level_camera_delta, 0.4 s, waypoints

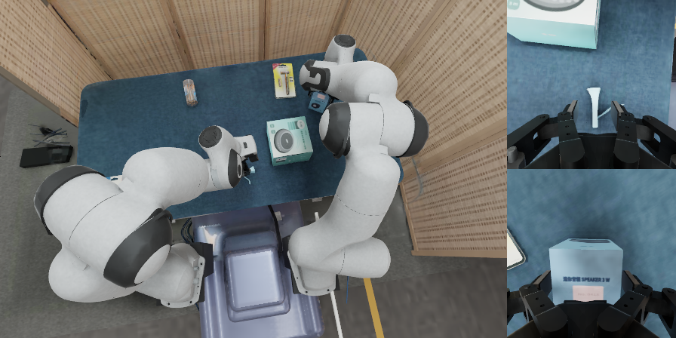R 289 1011 643, -1 100 -2, 93 0 -36, 85. L -35 973 322, 27 96 7, 25 0 -97, 43. Camera 1074, 0 95 30, 100 1 0

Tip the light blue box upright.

R502510506501500500500 L500500500
